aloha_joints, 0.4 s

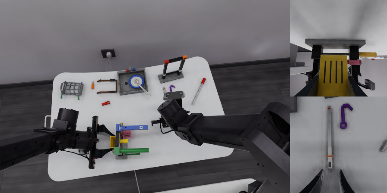R joints 35 110 44 4 18 30, 324 -138 27, 48 -1 -88, 0 -100 1, 27. L joints -17 108 40 -7 48 -106, 241 92 65, -9 -76 -64, 99 -11 0, 40. Camera 135 -7 743, 37 -5 -93, -13 -99 0
[-0.291, 1.882, 0.699, -0.118, 0.843, -1.859, 0.45, 0.611, 1.923, 0.762, 0.064, 0.314, 0.529, 0.30]

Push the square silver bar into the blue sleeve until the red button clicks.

[-0.291, 1.882, 0.699, -0.118, 0.843, -1.859, 0.00, 0.599, 1.979, 0.784, 0.112, 0.297, 0.507, 0.30]
